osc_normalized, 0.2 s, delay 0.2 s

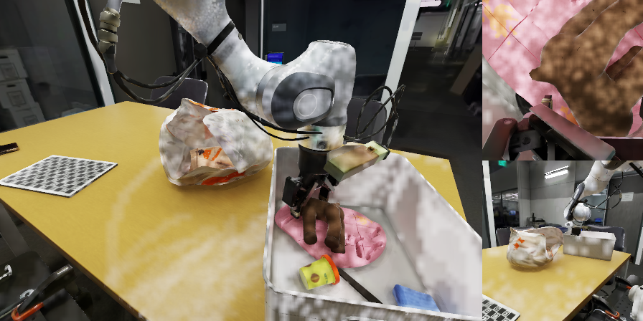R 614 -198 44, -1 0 -100, -94 35 1, 82. Camera 178 -340 409, 70 54 -47, 60 -80 -2

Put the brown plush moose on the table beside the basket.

[0.002, -0.001, 0.002, 0.003, 0.003, -0.002, 0.08]
